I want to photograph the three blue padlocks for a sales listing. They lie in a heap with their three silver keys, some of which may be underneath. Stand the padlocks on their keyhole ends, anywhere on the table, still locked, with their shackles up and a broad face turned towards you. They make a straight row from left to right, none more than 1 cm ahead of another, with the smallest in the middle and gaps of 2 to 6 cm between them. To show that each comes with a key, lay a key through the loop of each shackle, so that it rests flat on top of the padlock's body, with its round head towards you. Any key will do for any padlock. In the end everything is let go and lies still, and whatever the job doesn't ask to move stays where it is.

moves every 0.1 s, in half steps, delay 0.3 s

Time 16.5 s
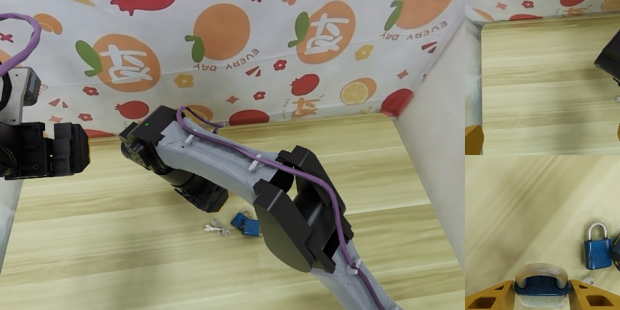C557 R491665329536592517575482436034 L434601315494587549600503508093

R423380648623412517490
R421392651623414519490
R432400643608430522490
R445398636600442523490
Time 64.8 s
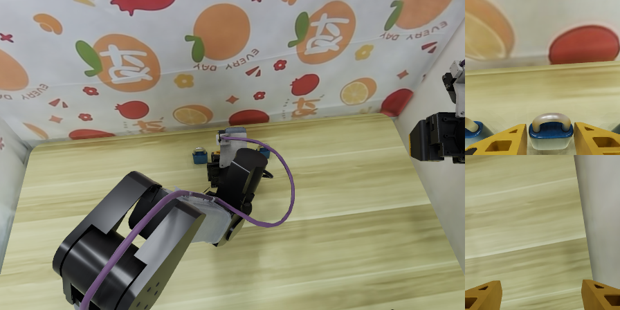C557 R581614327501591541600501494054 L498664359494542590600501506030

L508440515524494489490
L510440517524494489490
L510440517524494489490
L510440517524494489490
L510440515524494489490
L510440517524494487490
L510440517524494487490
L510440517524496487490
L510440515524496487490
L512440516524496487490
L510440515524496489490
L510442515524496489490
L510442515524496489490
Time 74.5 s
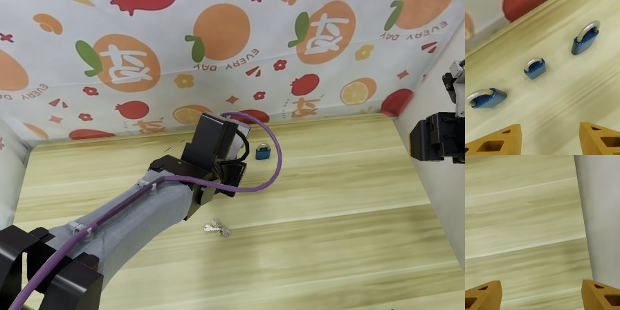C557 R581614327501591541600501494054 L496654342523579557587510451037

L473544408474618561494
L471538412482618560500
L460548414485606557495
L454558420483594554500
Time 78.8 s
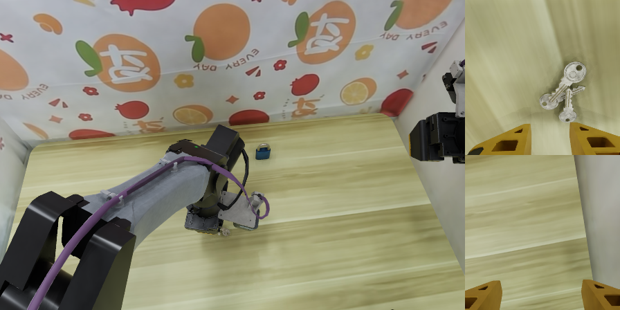C557 R581614327501591541600501494054 L487670319502600509483509402023

L483514488496502503500
L485512490
L487508492
L487508492
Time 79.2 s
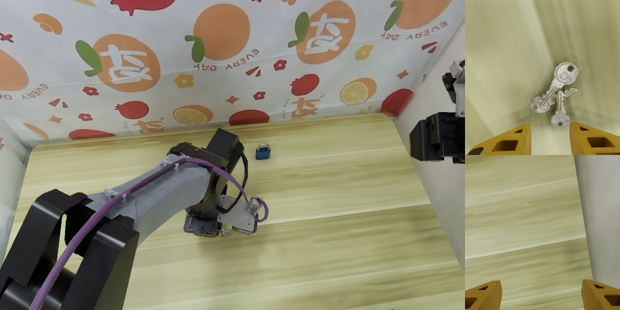C557 R581614327501591541600501494054 L486672318501600507482507402023

L487508492
L487508492
L487508492
L487508492
L487508492
L489508493
L493504495
L496502498
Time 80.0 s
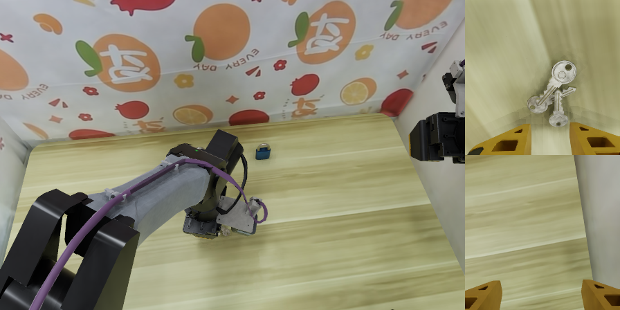C557 R581614327501591541600501494054 L486672317501600506482506402023

hold
hold
hold
hold
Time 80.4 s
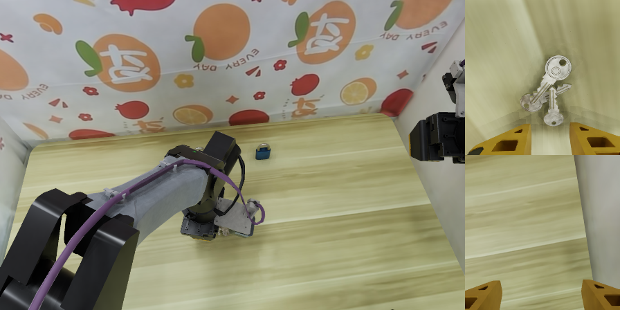C557 R581614327501591541600501494054 L485673317500600505482505402023

hold
L498504498498500500500
L499510496496500501500
L499510496
L499514494494500501500
L499516494494500501500
L499512496
L499508496
L500506498
L500506498
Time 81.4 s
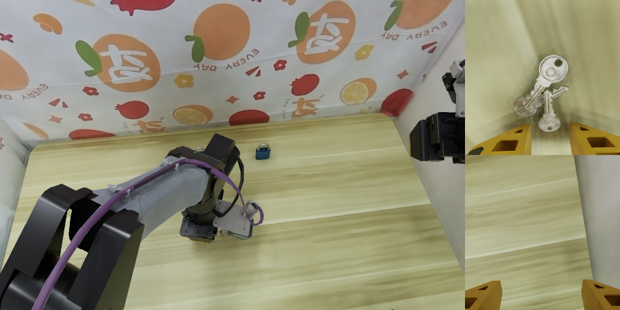C557 R581614327501591541600501494054 L484675316499600503482503402023

L500506496
L500506498
L500506498
L500506496
L500506498
L500506498498500502495
L500506498498500502495
L500506498498500502491
L502506498498500500491
L502506500498500500492
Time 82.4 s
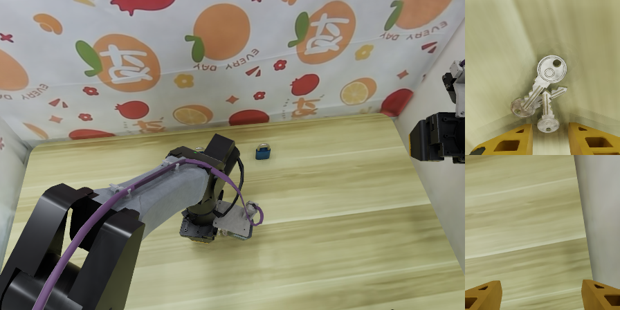C557 R581614327501591541600501494054 L484675316499600503482502402021

L502506502500500500494
L502506502500500500495
L502506502500500500495
L502506502500500500506
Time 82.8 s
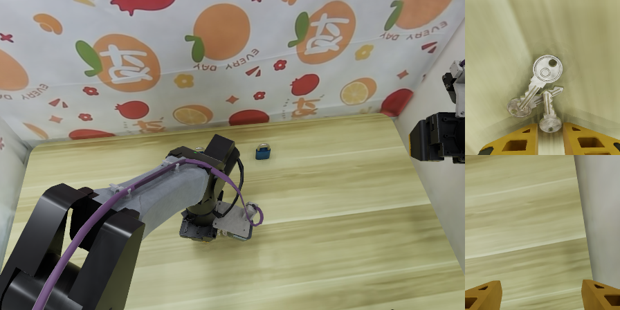C557 R581614327501591541600501494054 L484675315499600502482502402014

L502506502
L502506502
L502506502
L502506502
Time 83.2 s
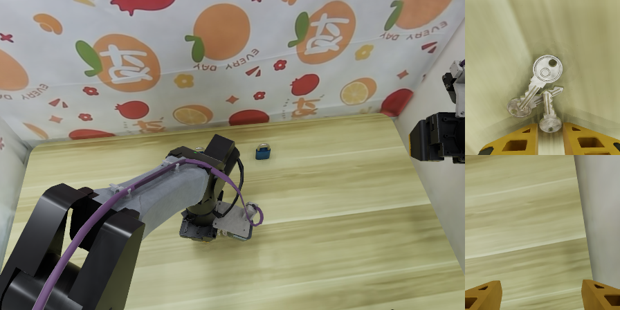C557 R581614327501591541600501494054 L484675315499600502482502402014

L502506500
L502506500
L502506500
L502486502498496500500
L502466502498492498500
L502448512499460492500
L501430520500430486500
L503428527501404480500
L505430525501390474500
L509438527506382470500
L512438534512378471500
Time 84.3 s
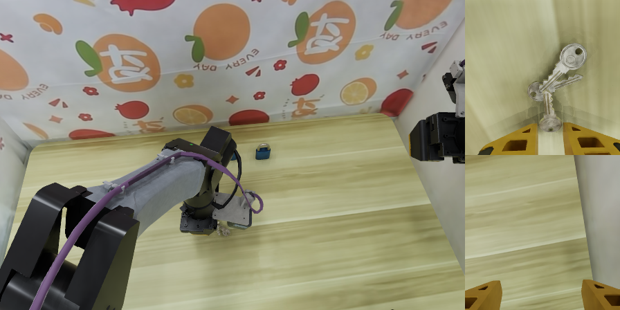C557 R581614327501591541600501494054 L483672318500600503499503400014

L515438544520376470500
L517440557526376471500
L516446565532374474500
L510454568533372478500
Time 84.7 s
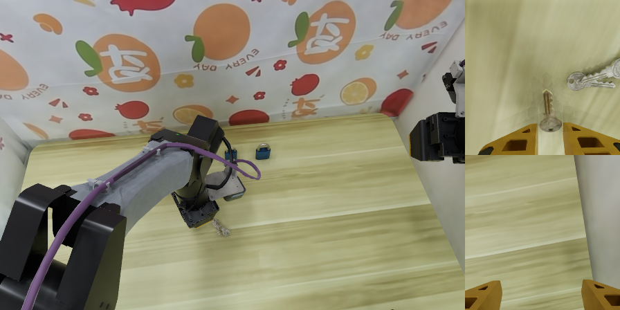C557 R581614327501591541600501494054 L482669321504600505551502414014

L504466579532380486500
L501476587529388492500
L501488585523418495500
L506498579516444498500
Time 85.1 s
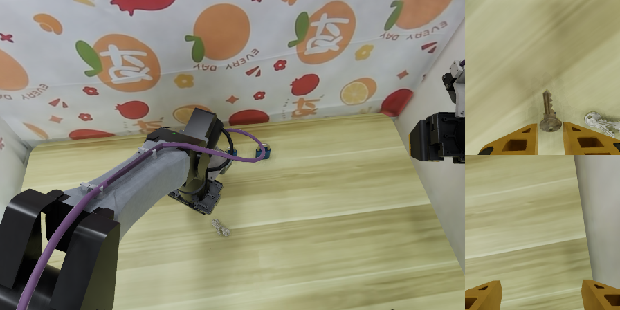C557 R581614327501591541600501494054 L483667328505598517590503456014

L507490555512468498500
L509478539512480498500
L511470528515488496500
L511468526514492498500
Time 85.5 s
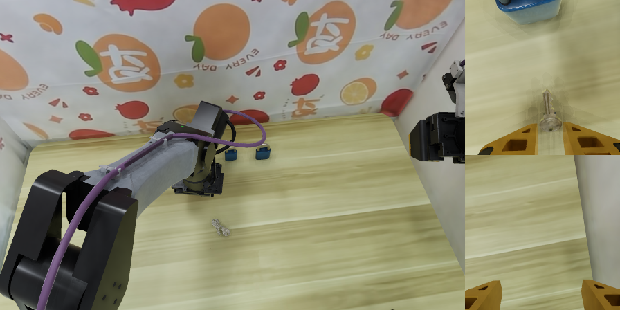C557 R581614327501591541600501494054 L482670337496597522600506492014

L511470524512494498500
L511470524512494498500
L511470522512494498500
L511470522512496498500
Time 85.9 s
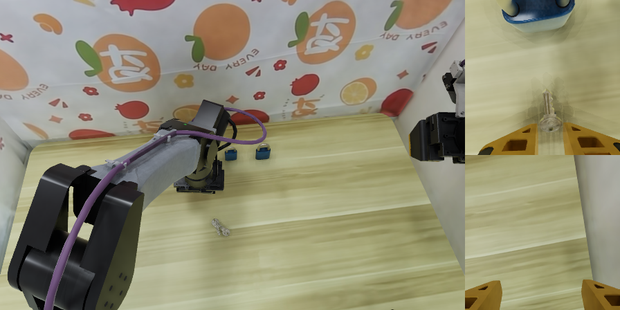C557 R581614327501591541600501494054 L482671339495597523600506497014

L511470522512496498500
L511470522512496498500
L511470522512496498500
L511470522510496497500
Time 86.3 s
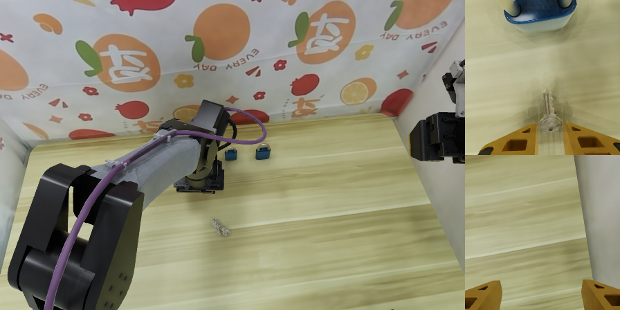C557 R581614327501591541600501494054 L482670339495597523600506497014

L511470522510496497500
L510472519510496497500
L508474517508496497500
L508476515508496497500
L508476515508498499500
L508476515508498499500
L508476515508498499500
L508476515508498497500
L508476515508498497500
L508476515508498497500
L510476515508498497500
L510476515508498497500
L508476513508498497500
L506478513508498499500
L506478513508498499500
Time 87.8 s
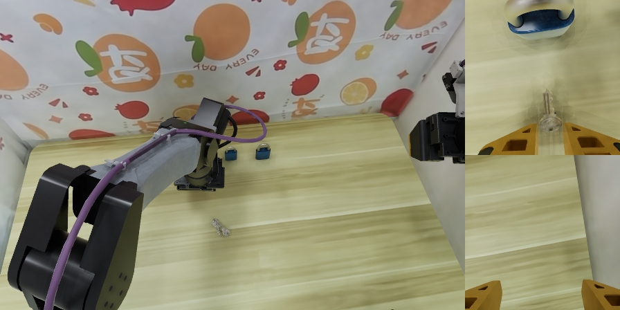C557 R581614327501591541600501494054 L482670340495597524600505498014

L506478513508498499500
L506480513506498497500
L506480513506498497500
L507480511506498497500
L505484507506498499500
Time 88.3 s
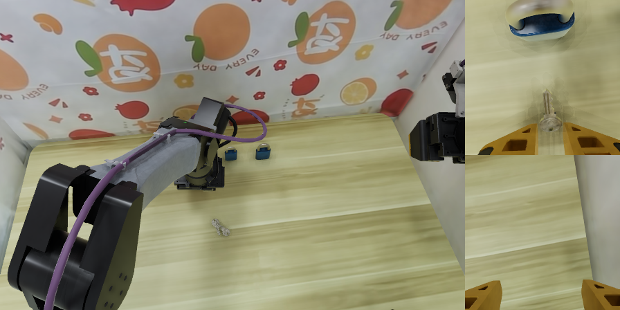C557 R581614327501591541600501494054 L482669340495597525600506499014

L505484507
L505484507
L505484507
L505484507
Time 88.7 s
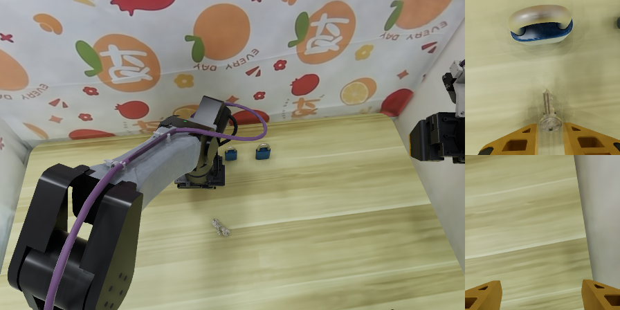C557 R581614327501591541600501494054 L482669341495597526600505499014

L504484513
L504486519506498497500
L501488522504498497500
L499494522
L498498520502498498500
L497506512
L493514505
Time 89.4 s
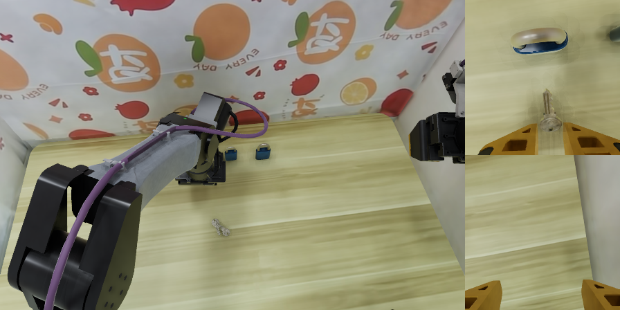C557 R581614327501591541600501494054 L483667343496596528600505500014

L494514503
L494514503
L494514503
L494514503
L494514503
L494514503
L494508503
L498504502
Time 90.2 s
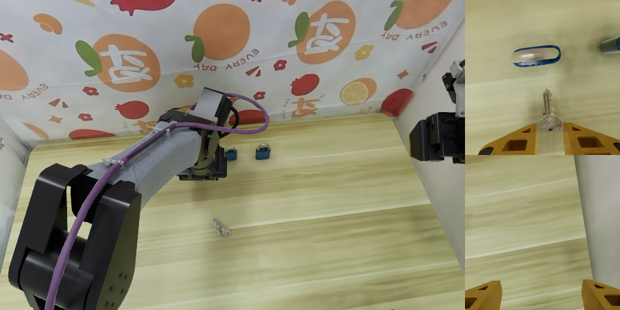C557 R581614327501591541600501494054 L483666345496595530600504500014

hold
hold
L499502508
L498504516500498500500
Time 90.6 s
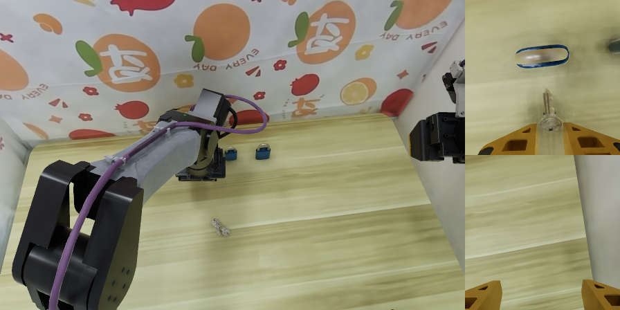C557 R581614327501591541600501494054 L482667345495596529600504501014

L497502522
L495502524502496500500
L494498519
L494498519502496498500
L496498514
L495498511
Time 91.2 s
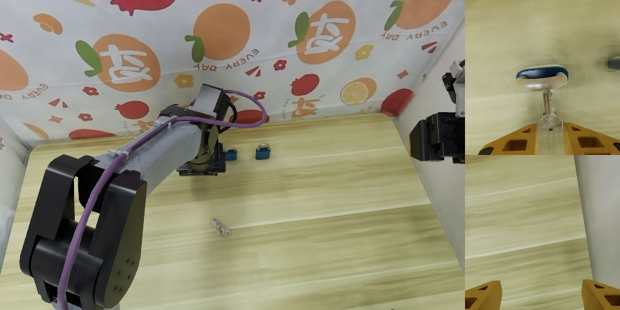C557 R581614327501591541600501494054 L482667349496595530600504502014

L497498512502498500500
L498498514
L496500514
L496500516502498500500
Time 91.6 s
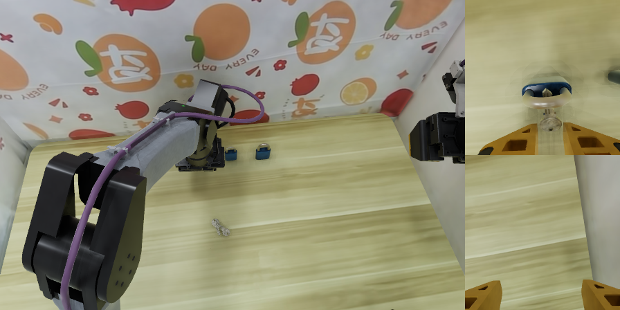C557 R581614327501591541600501494054 L482666351496595531600503503014

L495500511
L493502505
L496500503
L496502501
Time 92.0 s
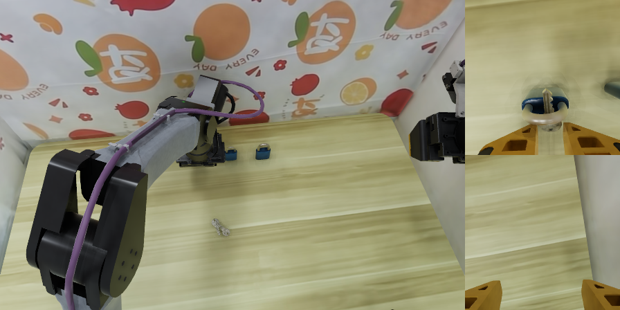C557 R581614327501591541600501494054 L482666354496594532600503504014

L498502502
hold
L498502502
L496502501
L496502500
L496502500
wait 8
L500502500500500500522
L500502500500500500522
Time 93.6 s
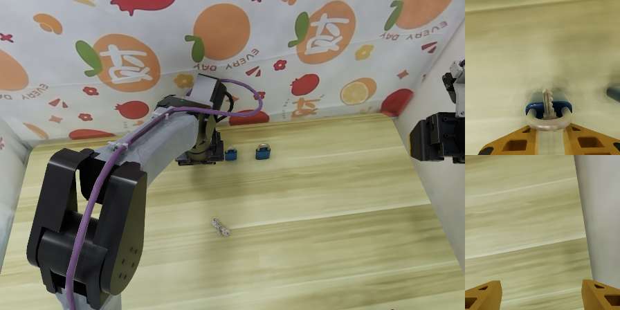C557 R581614327501591541600501494054 L481666355496594533600503505014

L500502500500500500514
hold
hold
hold
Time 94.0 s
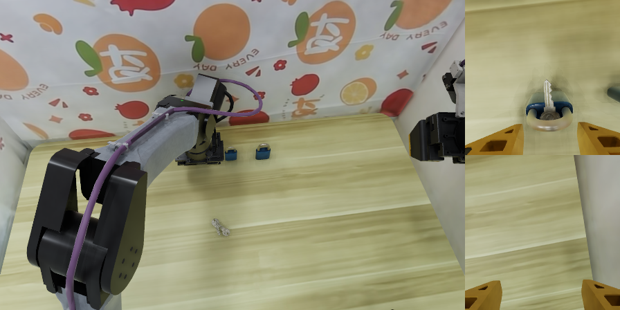C557 R581614327501591541600501494054 L481666355496594533600503505035

L501494478
L503488458498504500500
L507456428498502500500
L511414409500500498500
L538402392494470485496
L562424375483440476500
L576484362468414464492
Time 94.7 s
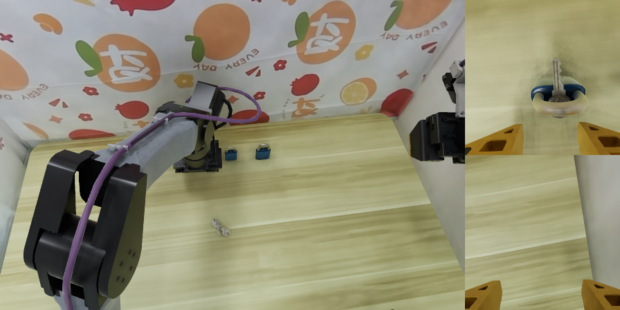C557 R581614327501591541600501494054 L480667350494595530600504505035

L580524361460396453494
L563548367459404459494
L549560369460416467500
L534550393468444480500
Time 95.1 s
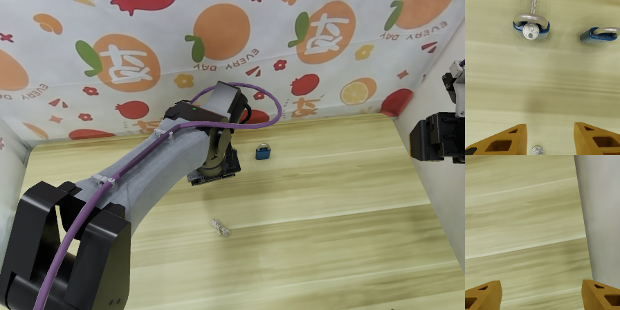C557 R581614327501591541600501494054 L490657337498596526595494529028

L522538418475468489500
L518514452487484492500
L512504467493492493500
L510502471493496495500
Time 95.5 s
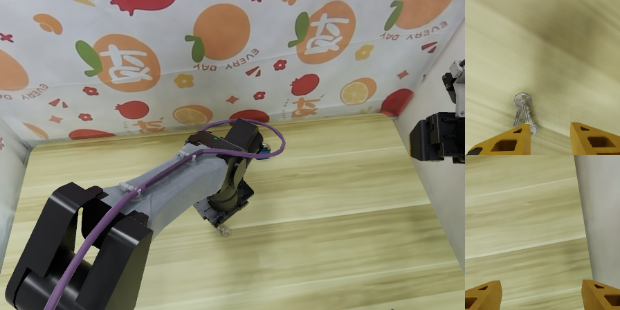C557 R581614327501591541600501494054 L496668320502600508578494563024

L508502469493498495500
L508500469493500495500
L508502469492500497500
L506500468492500497500
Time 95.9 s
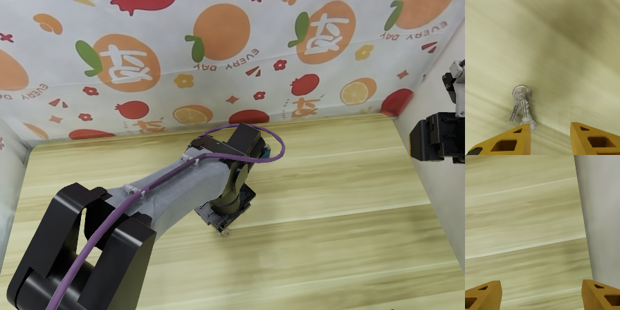C557 R581614327501591541600501494054 L497669320503600508574493567024

L506500468492502497500
L506502468492502497500
L508502467490502497500
L508502467490502497500
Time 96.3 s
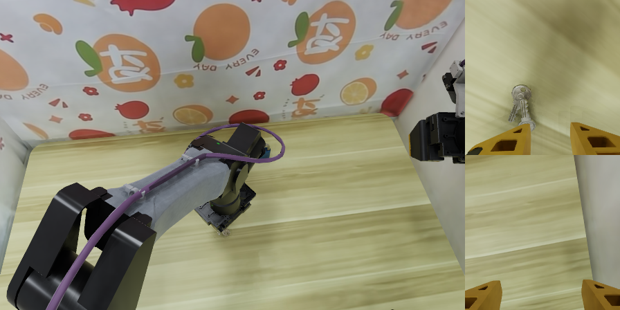C557 R581614327501591541600501494054 L497669320503600508574492567024

L508500467492502497500
L506500468492502497500
L506500468492502497500
L506500468492502497500
L506500468492502497500
L506500468490502497500
L505498472492500497500
L502496480494500497500
L500496482
L498496484
L498494484
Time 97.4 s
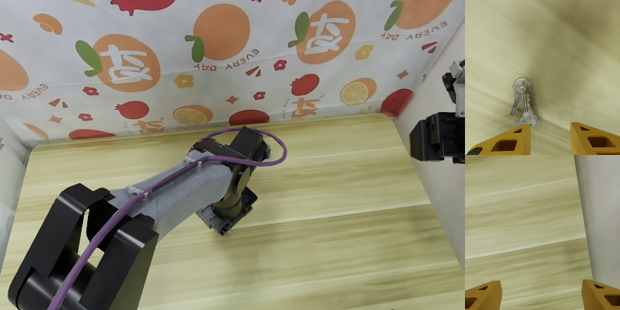C557 R581614327501591541600501494054 L498670318504600506574493567024

L498494484
L498494484
L498494484
L498500482496498500500
L499504478494496501500
L499506476494496501500
L502502482
L500506482496496501500
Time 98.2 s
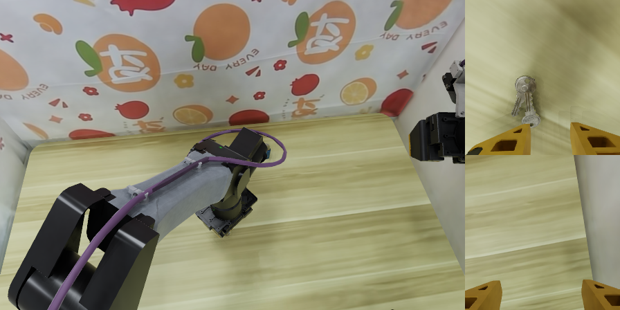C557 R581614327501591541600501494054 L498670317504600505574494567024

L500508484496496501500
L500510484496496503500
L500508488
L499506490
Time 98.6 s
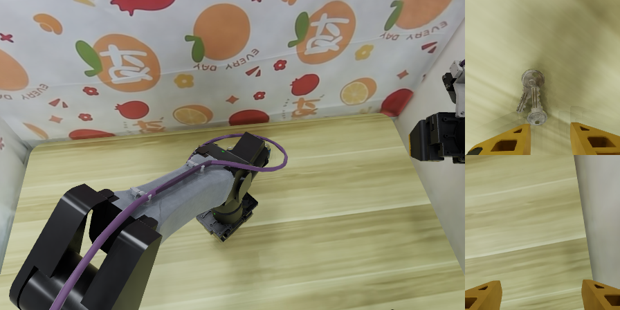C557 R581614327501591541600501494054 L498672315503600503573496569024

L497504492
L497504492
L497504492
L497504492
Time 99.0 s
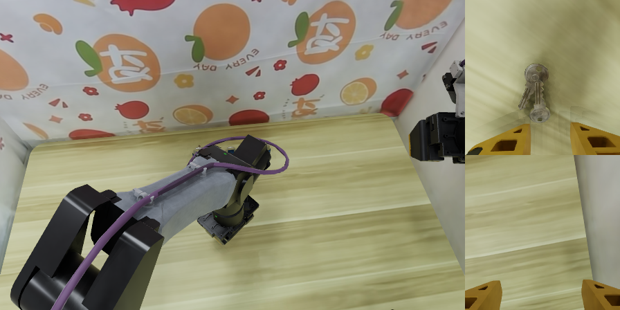C557 R581614327501591541600501494054 L499672314502600503572496569024

L497504492
L497504492
L499504492
L499504494
L499502496
L499502496
L499502496
L499502496
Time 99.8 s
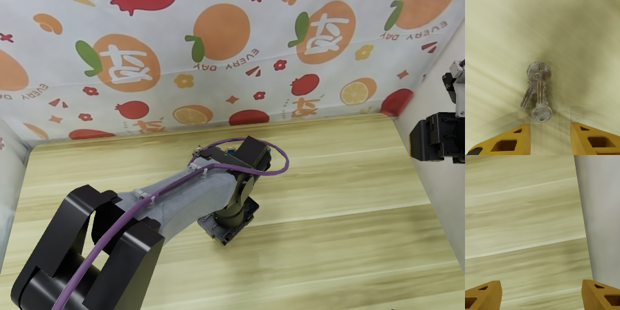C557 R581614327501591541600501494054 L498672313502600502572497570024

L499502496
L499502496
L497502496
L497502496
L496502498
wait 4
L498506498
L497510496496500501500
L495514493
L495518493494500503500
L495522493493500505500
L497522496493500505500
L497518496494500503500
L498512498
L498508500
L498508500
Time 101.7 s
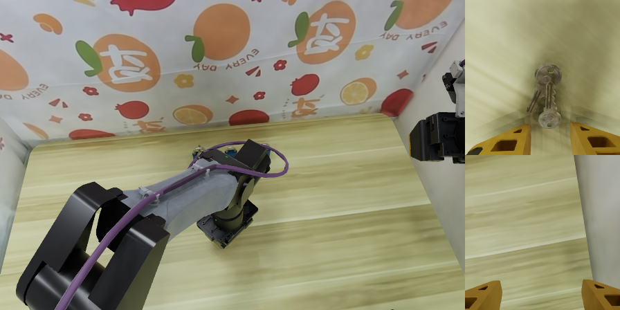C557 R581614327501591541600501494054 L498674312501600500572500570024

L498508500
L500508498
L498508498
L500508500
L498506500
L498506500
L501490504502500498500
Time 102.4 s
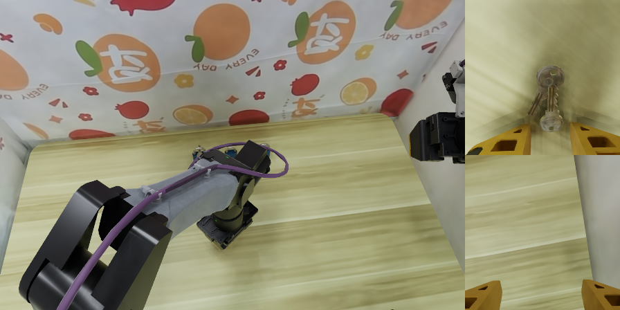C557 R581614327501591541600501494054 L498675312500600499572500570024

L505476509509500495500
L503478508507500495500
L501482508504500497500
L501482508504500497500
L503482506504500497500
L503482506504500497500
L503482506506500497500
L503482506506500497500
L503482506504500497500
L503482506504500497500
L503482506505500495500
L503482506504500497500
L503482506504500497500
L503482506506500497500
L503482506504500497500
L503482506504500497500
L503482506504500497500
L503482506504500497500
L503482506504500497500
L503484506504500497500
L503484506504500497500
L503482506504500497500
L503482506504500497500
L503484506504500497500
L503484506504500497500
L503482506506500497500
L503484506504500497500
L503484506504500497500
L501488504
L500494504502500498500
L500494504
L500500502500500500500
L498506500498500502500
L498506500
L498506500
L498506500
L498506500
L498506500
L498506500
L498506500
L498504500
L498504500
L498506500498500500495
L498504500498500500495
L498506500498500502491
L498506500498500502491
L498504500498500502492
L498504498498500502493
L496506498498500502495
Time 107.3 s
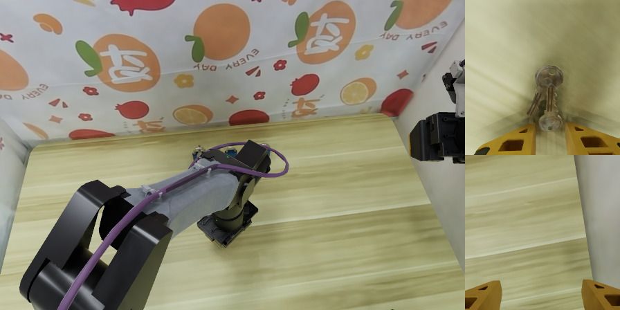C557 R581614327501591541600501494054 L498675312500600499572500570016

L496506498498500500495
L496504498498500500506
L496506498
L496506498
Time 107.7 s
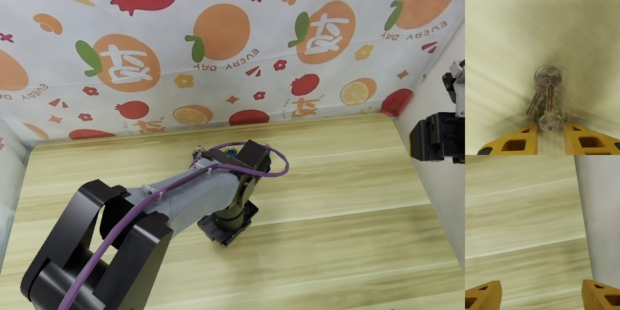C557 R581614327501591541600501494054 L498675312500600499572501570015

L496506498
L496504498
L496506498
L496504498
L496506498
L498482500500502502500
L498458502502506502500
L502434529511534511500
L511414556522562515500
L516426595536592521500
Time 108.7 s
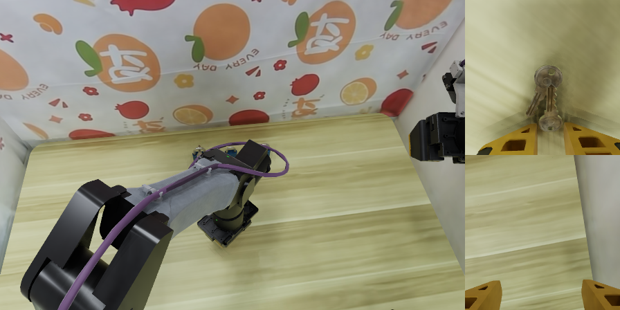C557 R581614327501591541600501494054 L498675312500600498572501570015

L514454611543608526500
L509490620539602527500
L512510632538590521500
L513512625533560512500
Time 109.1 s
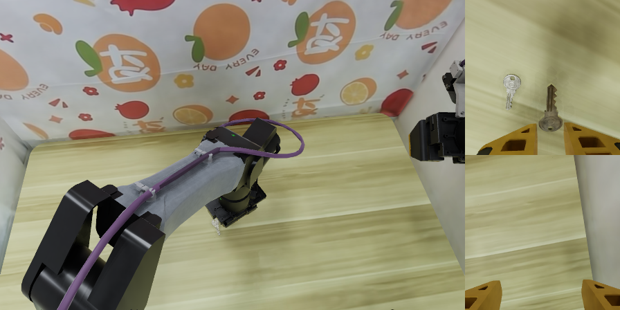C557 R581614327501591541600501494054 L500665321497600508587498549015

L506508614528534505500
L504492583524516503500
L507482559520510501500
L507476543518506500500
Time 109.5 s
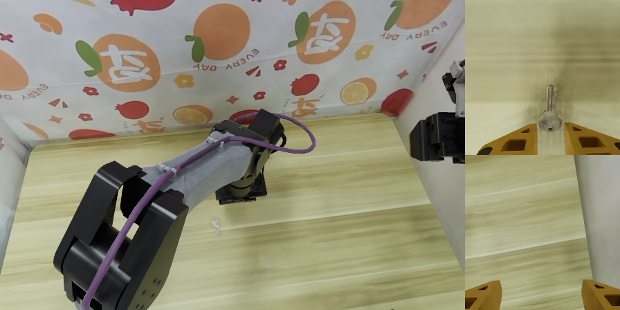C557 R581614327501591541600501494054 L501670333494598518599504512015

L507474539518504500500
L505476539518502500500
L503478537516502500500
L506478535516502500500
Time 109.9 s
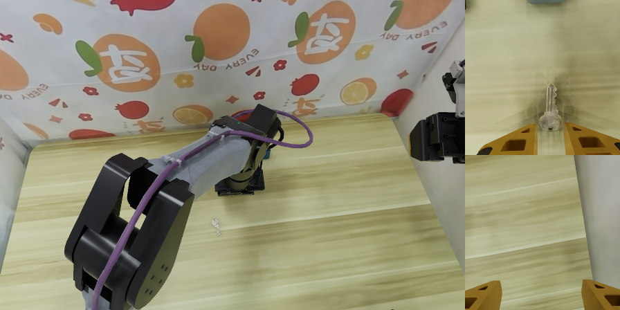C557 R581614327501591541600501494054 L501672337494598520600505507015

L506478535516502498500
L504478535516502498500
L504478535516502500500
L504478535516502498500
L504478535516502498500
L504478535516502498500
L504478535516500498500
L504478535516500498500
L504480531514500500500
L502480529514500500500
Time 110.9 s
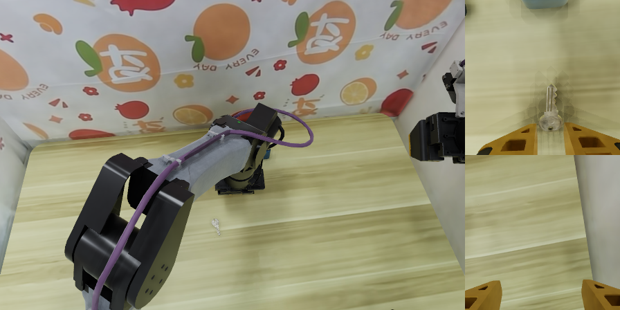C557 R581614327501591541600501494054 L501672338494598520600505506015

L503480527514500500500
L503482525512500500500
L503482525512500500500
L503482525512500500500
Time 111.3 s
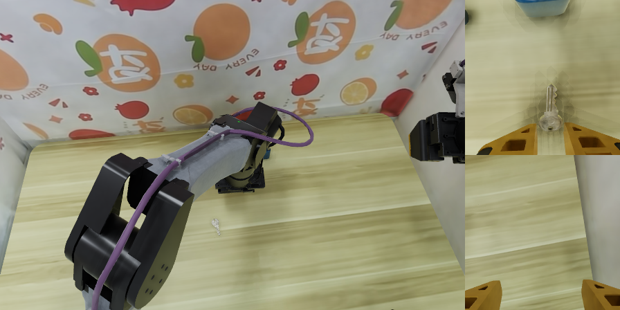C557 R581614327501591541600501494054 L501671339494597522600505506015

L503482525512500500500
L503482525512500500500
L503482525512500498500
L503484521510500497500
L504486517508500499500
L502486512506500499500
L503488510
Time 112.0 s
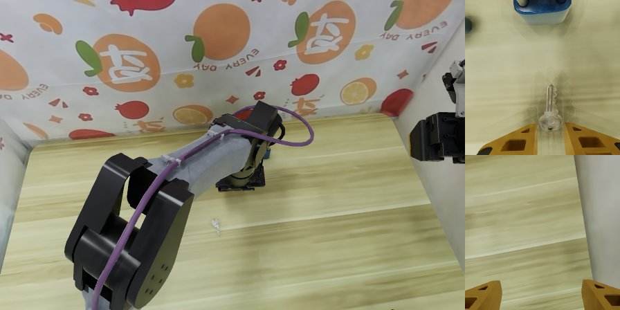C557 R581614327501591541600501494054 L501671340494597524600505506015

L501490508
L501490508
L498490516
L495490522504498499500
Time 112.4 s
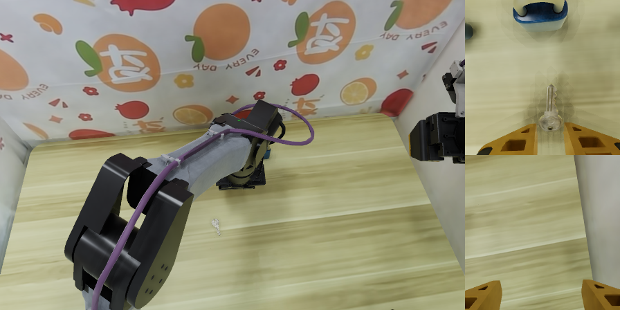C557 R581614327501591541600501494054 L501670341494597525600505506015

L495492526504496499500
L496496520
L494502513502496500500
L492504513
L492504517500494498500
L492502517
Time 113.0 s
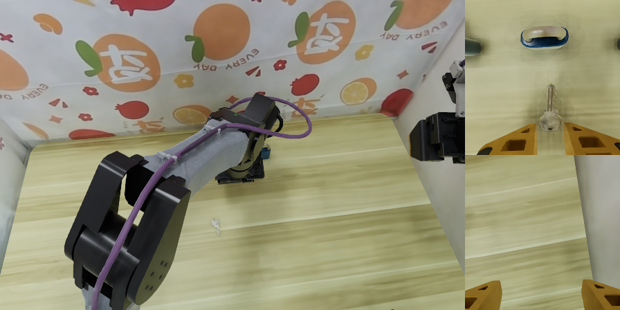C557 R581614327501591541600501494054 L501669344494596527600504508015

L497502512
L500500504
hold
hold
